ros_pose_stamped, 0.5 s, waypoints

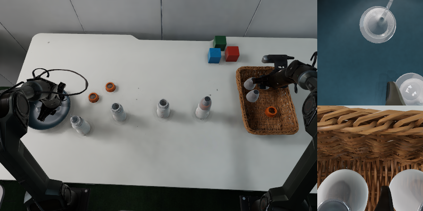R 484 -412 35, 35 2 -94, 4 -100 -1, 52. L 352 458 30, 14 30 -94, 94 -35 3, 38. Camera -4 1 858, 41 4 -91, 4 -100 -2
right_pose: {position: {x: 0.4836, y: -0.4123, z: 0.0353}, orientation: {x: -0.984, y: -0.020, z: -0.177, w: 0.008}}
right_gripper: {position: 0.0520}
left_pose: {position: {x: 0.3515, y: 0.4584, z: 0.0300}, orientation: {x: -0.808, y: -0.565, z: -0.145, w: 0.084}}
left_gripper: {position: 0.0382}

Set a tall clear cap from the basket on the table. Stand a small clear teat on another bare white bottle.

right_pose: {position: {x: 0.4856, y: -0.4094, z: 0.0359}, orientation: {x: -0.983, y: -0.029, z: -0.180, w: 0.008}}
right_gripper: {position: 0.0521}
left_pose: {position: {x: 0.3494, y: 0.4574, z: 0.0291}, orientation: {x: -0.809, y: -0.563, z: -0.143, w: 0.085}}
left_gripper: {position: 0.0383}
